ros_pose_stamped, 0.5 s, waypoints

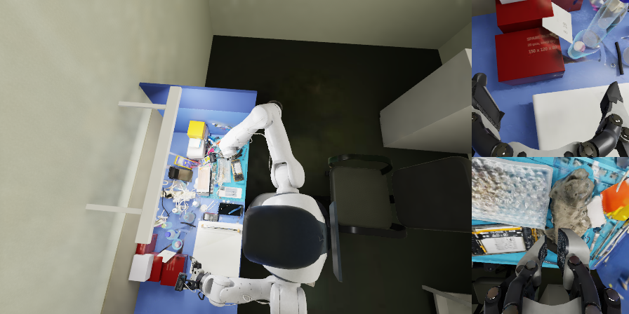R 314 -441 72, 9 -9 -99, 29 -95 11, 12. L 456 244 191, 80 -11 -59, -15 -99 -2, 121. Camera 212 -44 1329, 3 -30 -95, -100 -9 -1
right_pose: {position: {x: 0.3140, y: -0.4406, z: 0.0722}, orientation: {x: 0.987, y: 0.147, z: 0.038, w: 0.049}}
right_gripper: {position: 0.0120}
left_pose: {position: {x: 0.4560, y: 0.2444, z: 0.1906}, orientation: {x: 0.890, y: -0.070, z: 0.450, w: 0.027}}
left_gripper: {position: 0.1206}

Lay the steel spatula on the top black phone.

right_pose: {position: {x: 0.2980, y: -0.5664, z: 0.0419}, orientation: {x: 0.995, y: 0.044, z: 0.052, w: 0.068}}
